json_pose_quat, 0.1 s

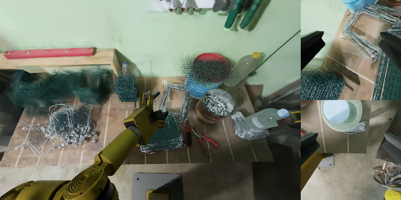R 425 -458 214, 0 1 -100, 4 -100 -1, 91. L 516 5 185, 67 -39 -64, -74 -40 -54, 78. Camera 309 41 663, 42 2 -91, 1 -100 -2
{"right": {"position": [0.425, -0.458, 0.214], "rotation": [0.005, -1.000, -0.021, 0.000], "gripper": 0.091}, "left": {"position": [0.516, 0.005, 0.185], "rotation": [0.052, -0.720, 0.547, -0.424], "gripper": 0.078}}

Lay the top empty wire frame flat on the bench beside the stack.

{"left": {"position": [0.539, -0.004, 0.176], "rotation": [0.000, -0.775, 0.506, -0.378], "gripper": 0.080}}
